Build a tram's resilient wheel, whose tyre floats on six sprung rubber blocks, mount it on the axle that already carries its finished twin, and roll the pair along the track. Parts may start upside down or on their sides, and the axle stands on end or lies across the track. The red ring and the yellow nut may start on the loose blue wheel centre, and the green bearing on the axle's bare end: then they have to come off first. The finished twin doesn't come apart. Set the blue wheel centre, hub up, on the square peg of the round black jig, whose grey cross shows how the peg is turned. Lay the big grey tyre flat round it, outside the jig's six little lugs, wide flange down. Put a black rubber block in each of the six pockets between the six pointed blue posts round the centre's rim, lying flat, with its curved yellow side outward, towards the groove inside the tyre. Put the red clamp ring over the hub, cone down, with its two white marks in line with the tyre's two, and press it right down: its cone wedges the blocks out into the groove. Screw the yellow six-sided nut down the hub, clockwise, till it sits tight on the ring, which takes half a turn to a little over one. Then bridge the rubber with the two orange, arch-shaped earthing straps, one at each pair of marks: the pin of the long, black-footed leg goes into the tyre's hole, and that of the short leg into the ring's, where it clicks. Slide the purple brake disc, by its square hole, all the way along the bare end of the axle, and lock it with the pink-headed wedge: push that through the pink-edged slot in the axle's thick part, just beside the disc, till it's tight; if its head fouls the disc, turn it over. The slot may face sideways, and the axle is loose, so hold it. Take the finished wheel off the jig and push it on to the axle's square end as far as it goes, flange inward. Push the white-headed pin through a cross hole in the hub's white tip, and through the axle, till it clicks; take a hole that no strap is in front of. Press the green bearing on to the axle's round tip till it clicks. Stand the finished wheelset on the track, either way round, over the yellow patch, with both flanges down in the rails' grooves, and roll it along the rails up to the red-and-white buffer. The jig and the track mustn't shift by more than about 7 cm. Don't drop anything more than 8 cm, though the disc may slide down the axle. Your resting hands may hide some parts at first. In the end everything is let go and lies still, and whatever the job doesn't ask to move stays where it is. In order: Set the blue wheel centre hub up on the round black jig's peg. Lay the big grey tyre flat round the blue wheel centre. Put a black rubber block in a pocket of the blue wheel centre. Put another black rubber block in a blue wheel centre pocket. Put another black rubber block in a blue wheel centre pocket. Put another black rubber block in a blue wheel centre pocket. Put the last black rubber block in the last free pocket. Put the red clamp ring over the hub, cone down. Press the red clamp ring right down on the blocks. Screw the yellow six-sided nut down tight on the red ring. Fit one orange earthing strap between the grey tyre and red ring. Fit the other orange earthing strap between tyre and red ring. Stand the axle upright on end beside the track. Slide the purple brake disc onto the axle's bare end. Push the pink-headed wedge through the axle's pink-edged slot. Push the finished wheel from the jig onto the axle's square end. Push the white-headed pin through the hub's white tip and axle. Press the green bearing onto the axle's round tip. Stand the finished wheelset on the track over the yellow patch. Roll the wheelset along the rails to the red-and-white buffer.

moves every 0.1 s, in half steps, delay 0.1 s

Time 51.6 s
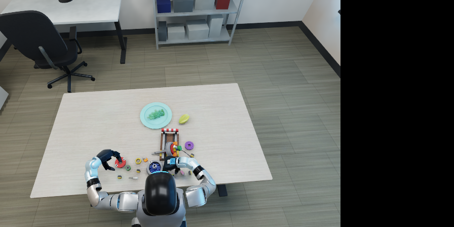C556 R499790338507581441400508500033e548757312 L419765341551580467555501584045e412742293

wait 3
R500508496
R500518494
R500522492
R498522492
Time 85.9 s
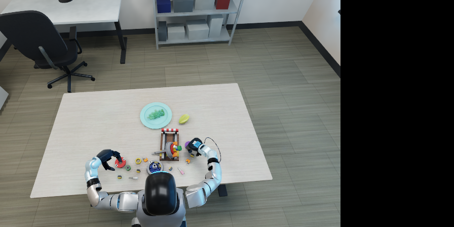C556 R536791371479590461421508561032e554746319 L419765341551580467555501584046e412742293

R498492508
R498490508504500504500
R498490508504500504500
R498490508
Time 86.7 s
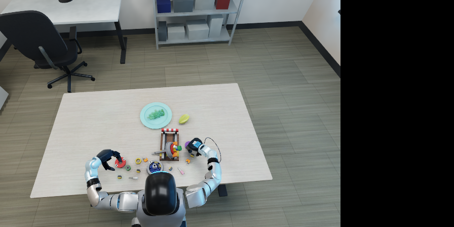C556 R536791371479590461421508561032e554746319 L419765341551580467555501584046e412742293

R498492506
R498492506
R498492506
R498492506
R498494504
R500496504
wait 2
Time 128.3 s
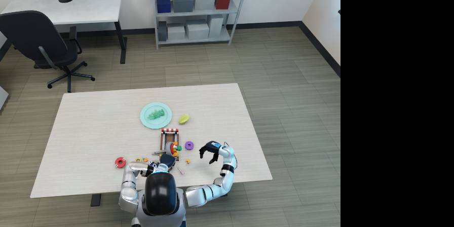C556 R550764351448556435422501563044e564743308 L498792344506599492561503579034e450741328

L500498506
L500508504
L502514502
L500518504
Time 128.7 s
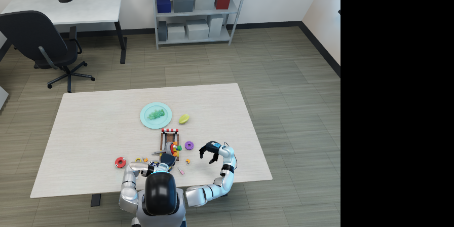C556 R550764351448556435422501563044e564743308 L498792345507599491560503580034e451741328

L500512502
L502512502
L502514500
L500516500
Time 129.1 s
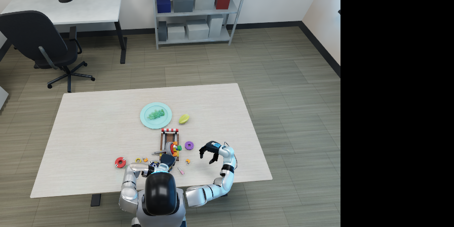C556 R550764351448556435422501563044e564743308 L498795345507599491560503580034e451743327

L500514500
L500510502
L500504502
hold
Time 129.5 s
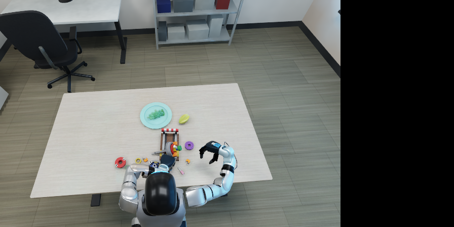C556 R550764351448556435422501563044e564743308 L498797345507599492560503580034e452744326

hold
L502500500500500500474
L502502500500500500474
L500502500500500500482
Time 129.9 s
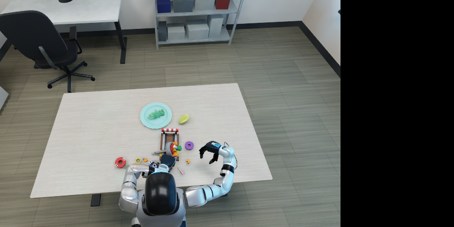C556 R550764351448556435422501563044e564743308 L498797345507599492560503580025e452744326

L500500500500500500493
L500500498500500500493
L500502498500500500493
hold
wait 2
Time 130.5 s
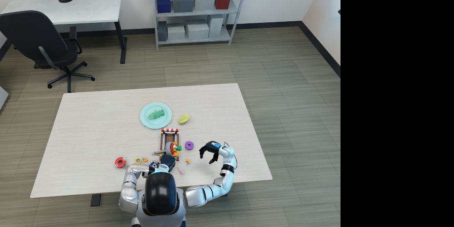C556 R550764351448556435422501563044e564743308 L498797345507599492560502580019e452744327

hold
L500480500
L500462500
L496446498
L490446497
L480448497
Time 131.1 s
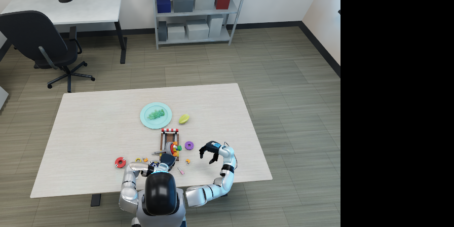C556 R550764351448556435422501563044e564743308 L498791345507599492560502580019e450741328

L474450497
L464450500
L462450498500502498490
L452448500
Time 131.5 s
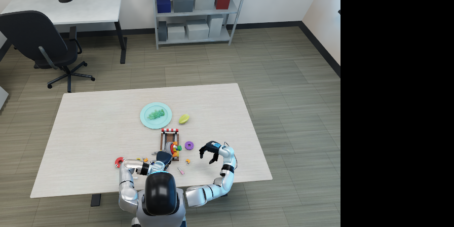C556 R550764351448556435422501563044e564743308 L491783345506599492560503580019e443735329

L446448499498504496490
L440452501498504496490
L440458499498506496490
L446468497498506498490
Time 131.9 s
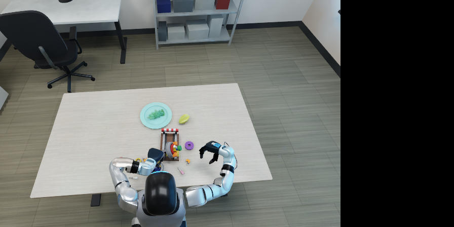C556 R550764351448556435422501563044e564743308 L479775347506600493559502580019e432727328

L452494504498508496490
L460516506498508496490
L459526510500506498490
L467522510
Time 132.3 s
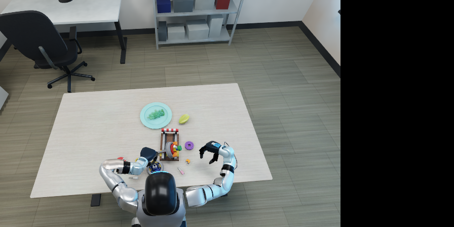C556 R550764351448556435422501563044e564743308 L470774347507599491562502579019e424721323

L486522507
L498522506
L502520506
L502516508
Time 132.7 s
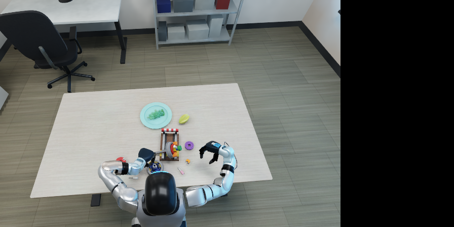C556 R550764351448556435422501563044e564743308 L467779347507599490563503578019e422723322

L502514508
L502514508
L502512506
L500512506
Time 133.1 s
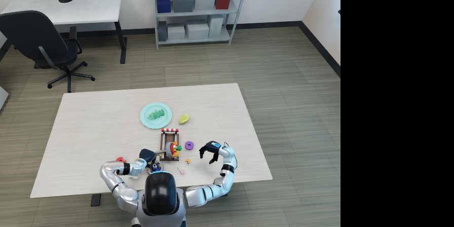C556 R550764351448556435422501563044e564743308 L468782348507599490563503578019e423725323

L500508506
L498502506
L498498506
L498498506
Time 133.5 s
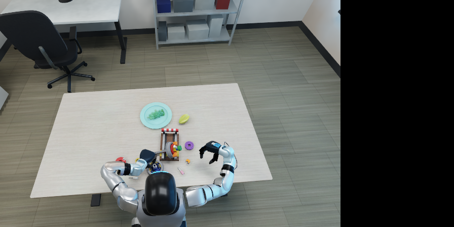C556 R550764351448556435422501563044e564743308 L468784348507599491563503578019e424727323

L498498506
L498496506
L498496504
L498496504
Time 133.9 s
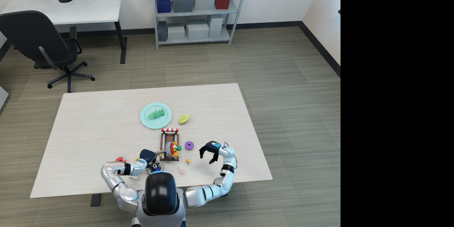C556 R550764351448556435422501563044e564743308 L468784348507599491563503578019e424727323

L498496504
L498496504
L498496504
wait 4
L500502500508498494490
L500506500517496489490
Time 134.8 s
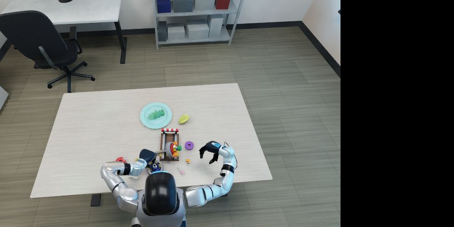C556 R550764351448556435422501563044e564743308 L468784348507599492562502578019e424727322

L498510498521494485490
L498508500523494485490
L498504502514496491490
L502500502508500494490
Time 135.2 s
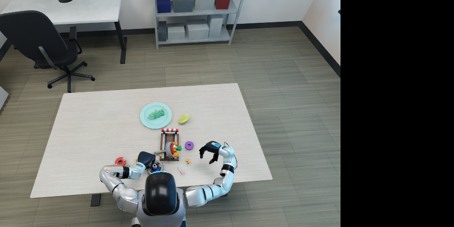C556 R550764351448556435422501563044e564743308 L467786348515599503559489580019e422730320

L500506502
L498514500
L498516500
L500512496
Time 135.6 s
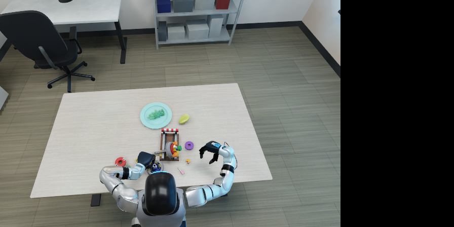C556 R550764351448556435422501563044e564743308 L468786348517598506559485579019e422731319

L498508496
L496508492
L493508488
L495506490
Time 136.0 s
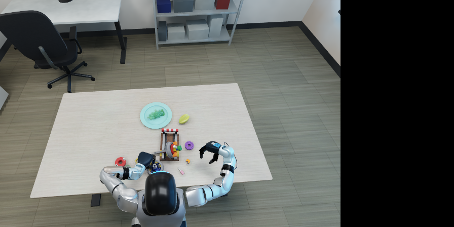C556 R550764351448556435422501563044e564743308 L468787348517598506559485579019e422732319

L496504492
L500510496486500509490
L502514498475500519490
L500514498479498515490
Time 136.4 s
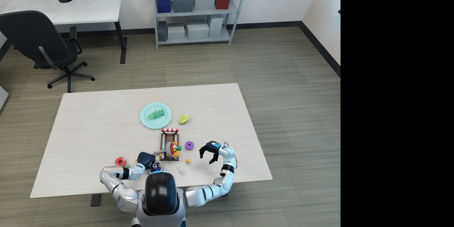C556 R550764351448556435422501563044e564743308 L468787348515599503560489579019e422731320

L494512496488498509490
L492510494494498504490
L492510494494498504490
L494510494496498504490
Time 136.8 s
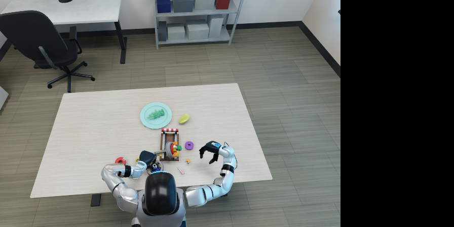C556 R550764351448556435422501563044e564743308 L468787348511599497561495579019e424731322

L494510494496498504490
L492510494496498504490
L492510494496498504490
L494510494494498504490
L494510494494498504490
L492510494496498504490
L492510494
L494510494
